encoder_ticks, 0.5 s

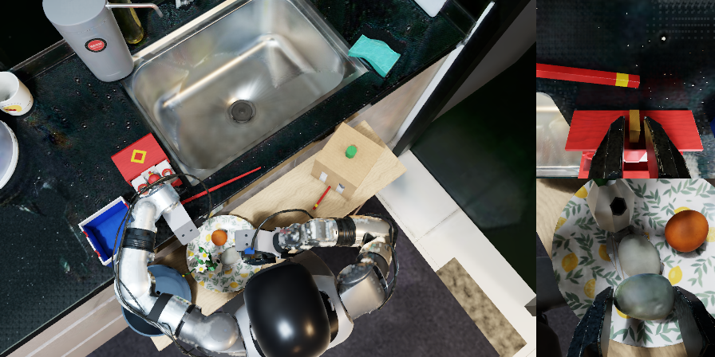R joints -32 -35 50 -37 51 59 -2, 180 40 -46, 17 70 -69, 97 -24 0, 46. L joints -86 60 -76 20 25 -43 -71, 355 183 28, 34 10 -94, -27 96 1, 15. Camera 4 45 1070, 29 -10 -95, -33 -95 0
1684,1652,2619,1625,2628,2721,2026,46,1073,2734,1180,2270,2333,1559,1241,15

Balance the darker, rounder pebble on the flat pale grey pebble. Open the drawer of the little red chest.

1646,1746,2627,1682,2636,2751,1992,0,1070,2729,1181,2277,2332,1557,1238,38
